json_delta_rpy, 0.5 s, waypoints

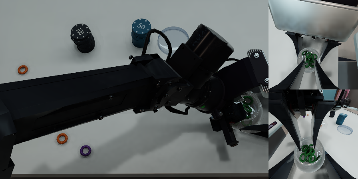R 291 -156 24, 0 93 -36, 100 0 0, 74. L 286 -141 54, 11 -65 -75, -98 -19 2, 27. Camera 5 3 685, 45 6 -89, 0 -100 -7

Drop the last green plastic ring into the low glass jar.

{"right": {"position": {"x": 0.1, "y": 0.4, "z": 0.9}, "rotation": {"roll": 0.3, "pitch": 0.0, "yaw": 0.0}, "grip": 0.37}, "left": {"position": {"x": 4.4, "y": 25.7, "z": 22.2}, "rotation": {"roll": -0.9, "pitch": -1.0, "yaw": 0.4}, "grip": 0.29}}
